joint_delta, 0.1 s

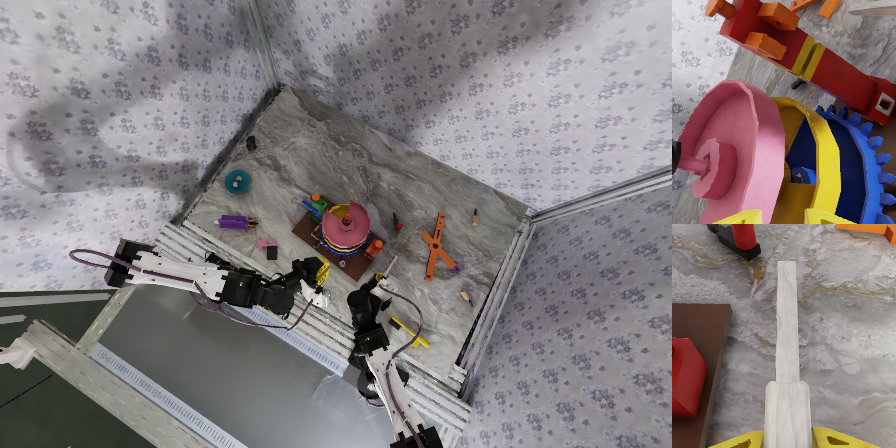R joints 49 67 21 2 42 37, 261 -170 80, 85 -2 -52, -7 -100 -6, 13. L joints -76 67 45 -8 -38 33, 194 4 215, 78 -48 -40, -59 -35 -73, 13. Camera 168 -44 942, 20 11 -97, 50 -87 0

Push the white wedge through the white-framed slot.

R591552512424594623487 L542432433539639504499
